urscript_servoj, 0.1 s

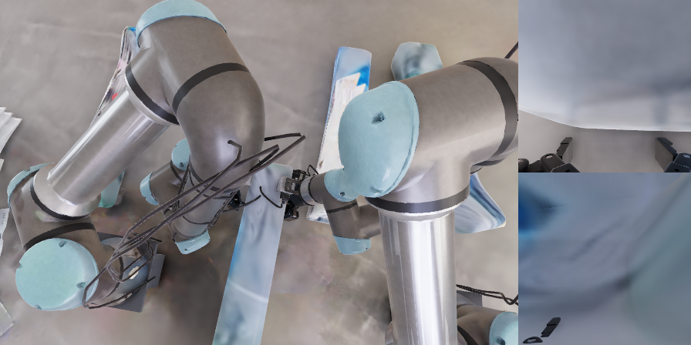R joints 116 -37 138 -204 -69 122, 273 11 13, 3 41 -91, 100 -5 1, 88. L joints 37 -31 146 -224 -104 -142, 278 124 13, -2 -39 -92, -100 5 0, 87. Camera 80 34 937, 27 6 -96, 15 -99 -2
servoj([2.0283, -0.6407, 2.4046, -3.5572, -1.2041, 2.1232]) # right
rq_move(0) # right
servoj([0.6469, -0.5366, 2.5527, -3.9027, -1.8212, -2.4766]) # left
rq_move(2) # left

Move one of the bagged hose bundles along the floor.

servoj([2.0510, -0.6262, 2.4091, -3.5902, -1.1897, 2.1510]) # right
servoj([0.6049, -0.5189, 2.5680, -3.9442, -1.8074, -2.5178]) # left
rq_move(0) # left
